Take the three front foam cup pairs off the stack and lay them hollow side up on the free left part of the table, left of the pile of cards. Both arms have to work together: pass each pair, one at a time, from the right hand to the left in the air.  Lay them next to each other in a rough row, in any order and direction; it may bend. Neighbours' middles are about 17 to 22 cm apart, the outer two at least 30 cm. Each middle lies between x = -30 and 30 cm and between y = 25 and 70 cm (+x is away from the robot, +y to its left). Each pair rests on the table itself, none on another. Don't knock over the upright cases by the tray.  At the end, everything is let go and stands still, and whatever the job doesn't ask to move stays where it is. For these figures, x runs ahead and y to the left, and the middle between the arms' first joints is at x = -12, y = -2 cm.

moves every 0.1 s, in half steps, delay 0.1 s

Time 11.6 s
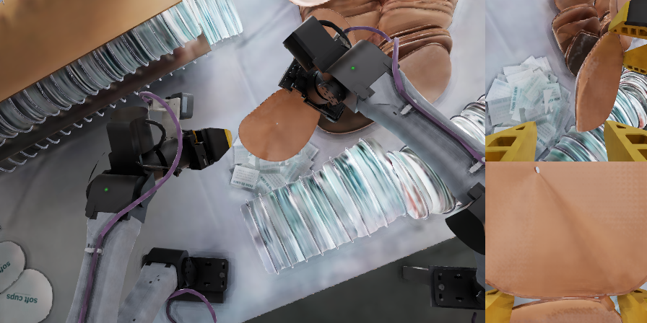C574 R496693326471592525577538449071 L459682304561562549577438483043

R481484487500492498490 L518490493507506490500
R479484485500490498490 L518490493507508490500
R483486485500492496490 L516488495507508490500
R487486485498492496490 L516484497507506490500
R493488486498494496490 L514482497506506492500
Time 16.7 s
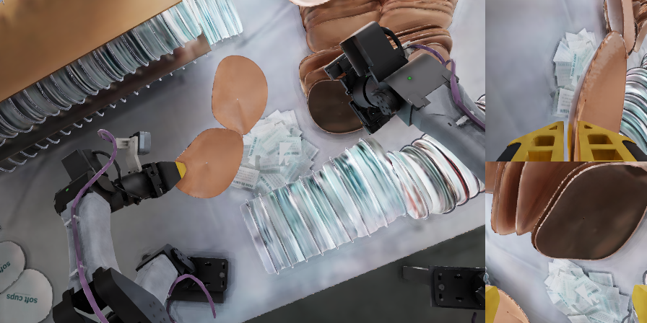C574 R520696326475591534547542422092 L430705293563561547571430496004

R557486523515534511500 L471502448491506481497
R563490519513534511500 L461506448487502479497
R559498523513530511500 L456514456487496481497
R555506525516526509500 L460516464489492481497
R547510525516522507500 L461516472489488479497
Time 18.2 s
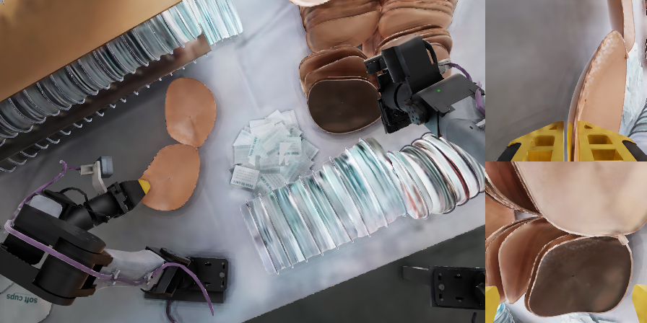C574 R533709332478587544525549416092 L407721288558562553569428508004

R520528497496506496500 L547498481490492465497
R520528497496506496500 L547496483490492467497
R520522497498506496500 L543490484492492470497
R518516499500506496500 L539486486492492472497
R518512499500506498500 L537484488494492472497
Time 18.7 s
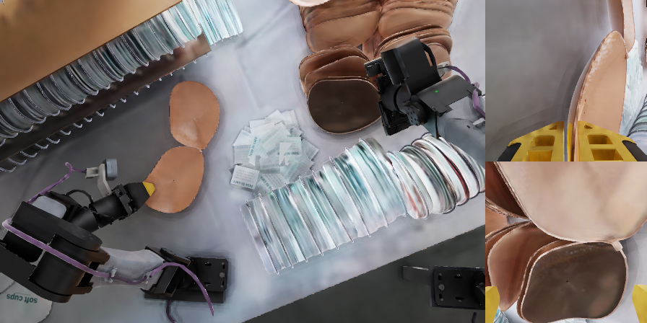C574 R534712331479588542525547415092 L408723287560561552567426510004

R518510501 L539484486494492472497
R518510499500506496500 L539484486494492472497
R518510499 L539484486494492470497
R514508499 L533482490493492474497
R510502501 L527480491493494476497
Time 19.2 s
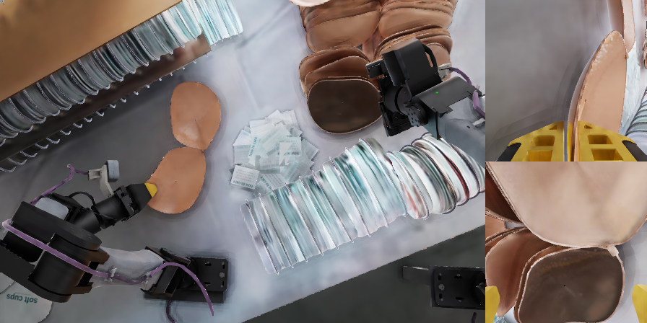C574 R535713331481588542524546415092 L410723287561559553564424511004

R506498502 L522482493495496482497
L518486493495498486497
L514490493495500490497
L508494494496500494497
L504498496
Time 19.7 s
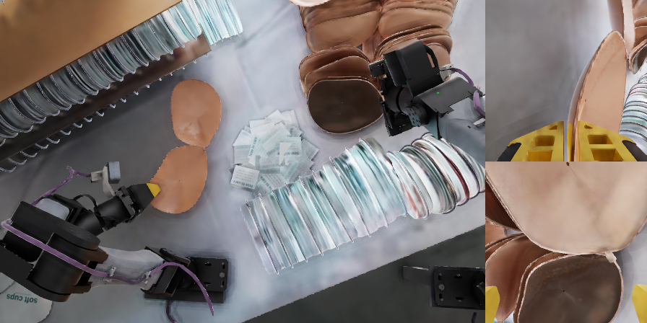C574 R536713332482588543524547415092 L413721286565555553557419514004

hold
hold
hold
R498512500 L500506500
R498524500500502502500 L500512500
R498538502 L500520498
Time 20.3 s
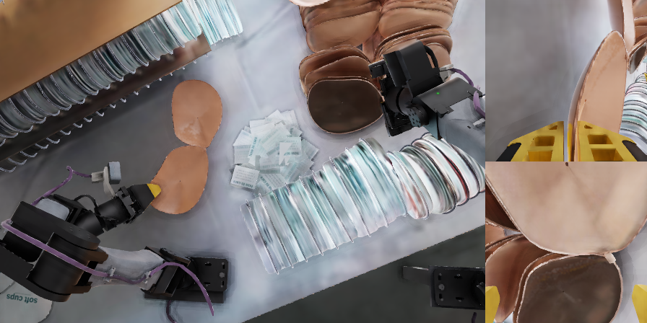C574 R536715331482588543524547415092 L413721286565554553556418515004

R496540508498502504500 L498524500500500504497
R495536510 L494524502502498506497
R495534512 L490524505501498510497
R494530508 L488524505503498510497
R494530508 L488524505503500510497
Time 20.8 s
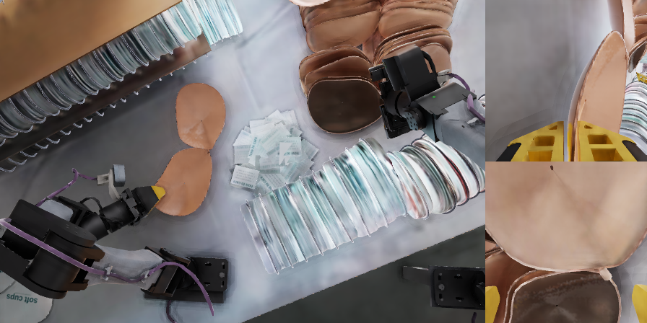C574 R537720332482588544522547414092 L415723285566554552553417517004

R494528506 L488522505503500510497
R494528504 L488520505503500510497
R494528504 L488518505503500510497
R494528504 L490518505503500510497
R494524504 L488516505504500508497
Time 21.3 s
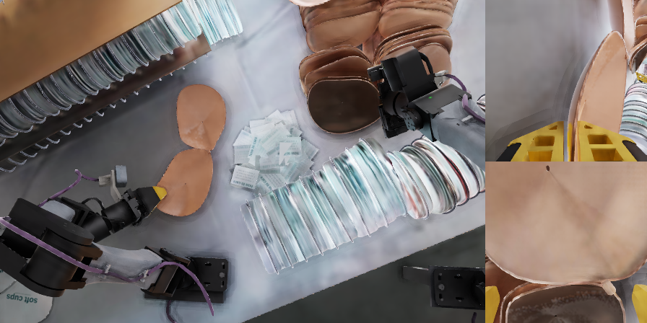C574 R537723333482588544522547415092 L415725285566554552554417518004

R494520502 L488514505504500508497
R494514500 L488512505504500508497
R496514498 L488510507503500510497
R496514498 L488510507503500510497
R496514498 L490508505504502508497
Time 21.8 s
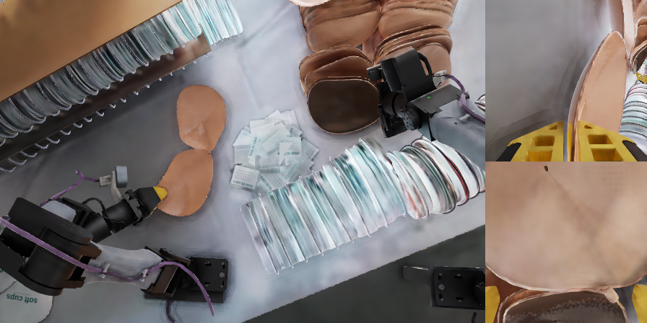C574 R536724334482588544522547415092 L414726285565554553554418518004

R496512498 L494504504504502506497
R494508498 L496502502
R494502498
R496500500
hold
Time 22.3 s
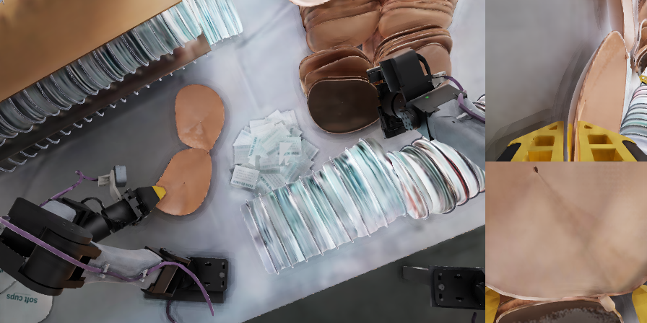C574 R536725334482589543522546414092 L414726285564555554556419517004

hold
hold
hold
hold
R500498500500502500466 L500500500500500502522
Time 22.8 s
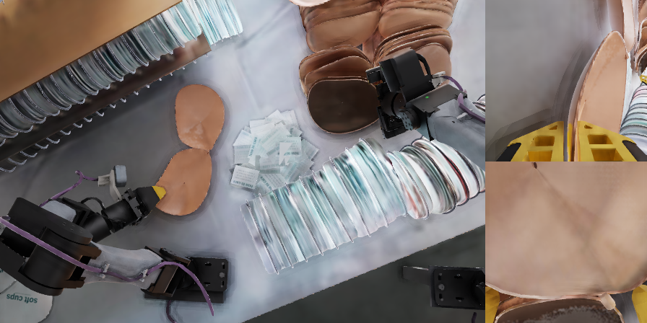C574 R536725334481589543522546414092 L414726285564555554556419516004

R500498500500502500466 L500500500500500502522
R500500498500500500481 L500500500500500500516
R500500498500500498487
R500500498500500498487
R500500498500500498487
R498498496 L499488486498502498500
R498494496 L496476472496502496500
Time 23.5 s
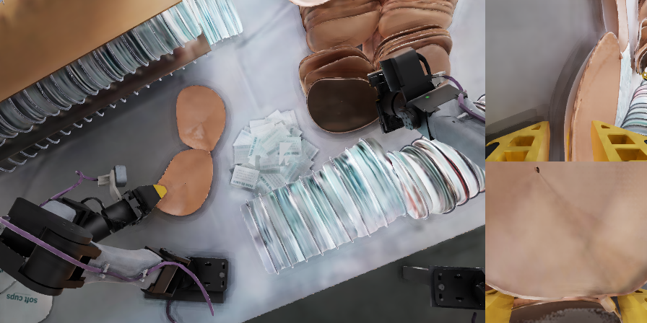C574 R536725334481588543521547414071 L414726285564555554557419516025

R500488494 L478460465494492492500
R504480492 L464448462493484490500
R509470480494500498490 L471428474493474488500
R514462469490500495490 L487410485493468488500
R512460471490500495490 L504424492495478488500
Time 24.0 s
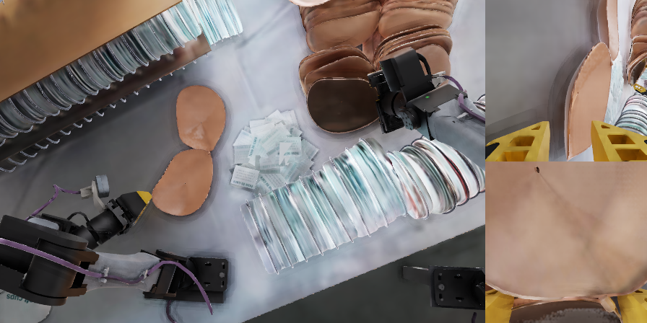C574 R537725333482589542521545413071 L406718281556555562553419523025

R512432471492498496490 L532424510498486492518
R511402475494498498490 L553426525502494496518
R495376488502490500490 L568430534504500498509
R478366499510484501490 L576440532502502494500
R468372500512478499490 L574454530499502488500
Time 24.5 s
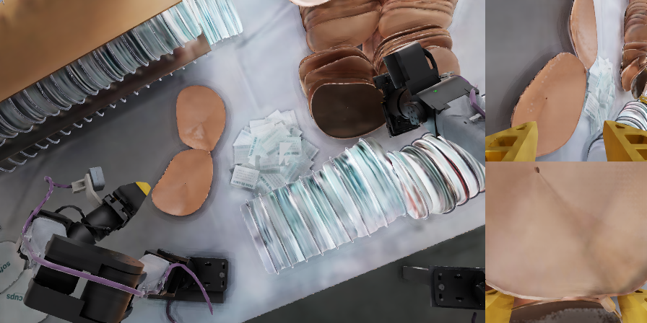C574 R538714330484591537523540411071 L414706285552557564561423519042

R474408495508480498490 L551470521497496486500
R457428484504472496490 L551470527500500492500
R441440477502464494490 L554466533504504500500
R437444481502464494490 L552468533506506502500
R427450482502458494490 L550462539510504505500
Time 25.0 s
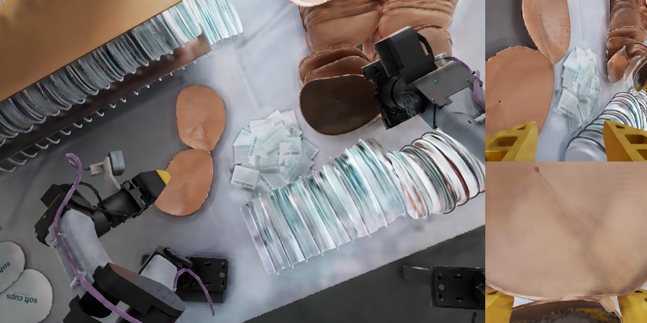C574 R529702329479590538537543418071 L427700289557558559564424512042

R425464480499456490490 L550462543508502504500
R441478481497462490490 L540470540508500504500
R441478477495462490490 L538466540510500507500
R443474477495462490490 L540468544509500511500
R441472479496462492490 L544468544511502513500
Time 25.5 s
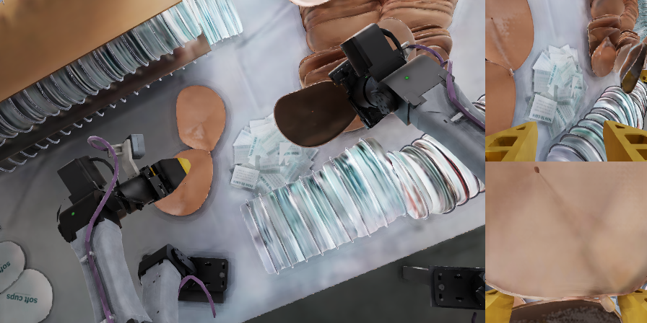C574 R516699327476592532556540427071 L439693293561557555567425503042

R437472477496460492490 L548460547515504515500
R439474475496460492490 L545456549517504515500
R441474477494462492490 L545452551519506513500
R459480478496472492490 L525450549521500511500
R465480480496476494490 L519450549522498509500
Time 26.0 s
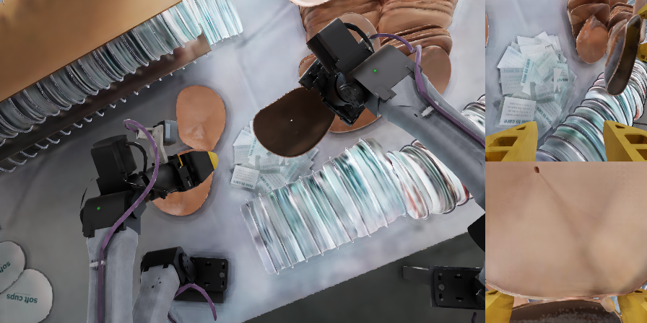C574 R503695326472592527571538441071 L452690296565559547570430491042

R469482484498478496490 L520454545520498507500
R464480490500480496490 L524454541518502507500
R466482490500482498490 L520456541520500505500
R471482488500484498490 L516458541520498505500
R481484487498486498490 L508462538518496503500
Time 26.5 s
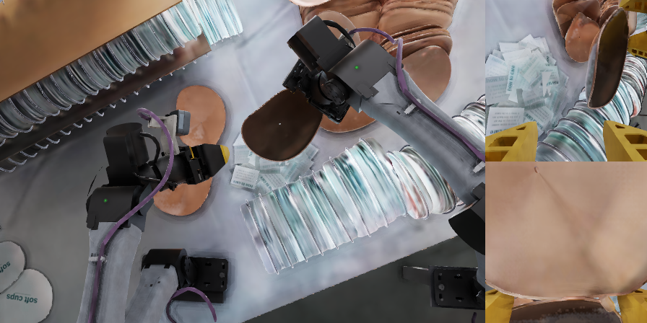C574 R497693325471593525576538447071 L458688297566560544572432486042

R483484489500488498490 L506460538518496503500
R482486491500490500490 L506460538518496503500
R478486491500490500490 L510460537520498503500
R476484493502488500490 L512460535520498501500
R478484493502490500490 L508462536520496501500
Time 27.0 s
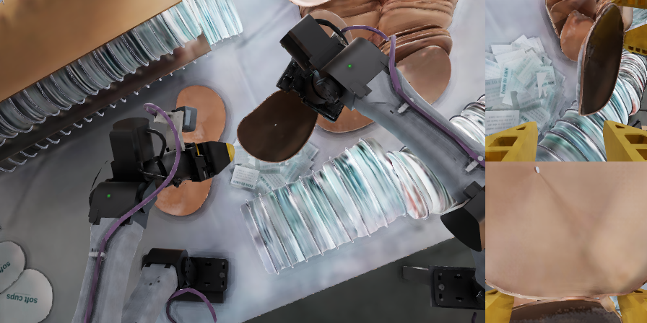C574 R495692325471593524578537450071 L460686298567561542572433483042

R484486491500490500490 L504462536518494501500
R491488489500492500490 L500462536518494501500
R494490492500494500490 L498464536518492501500
R495490490500494500490 L498466534518492501500
R495490490500494500490 L498468532518492501500
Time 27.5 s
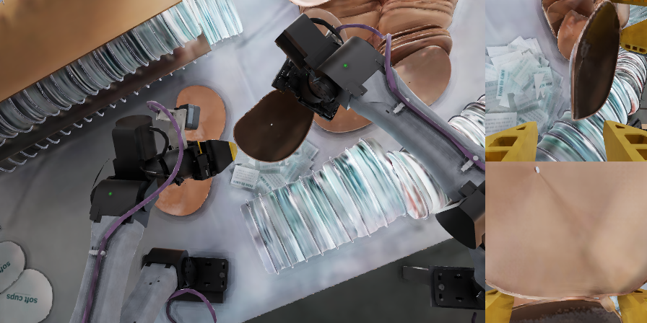C574 R494692325471593524579538451071 L461686299567561543572433482042

R494490492 L498470528516494499500
R494490494 L499476522512496499500
R496494498 L499484514508498498500
L500492508
hold
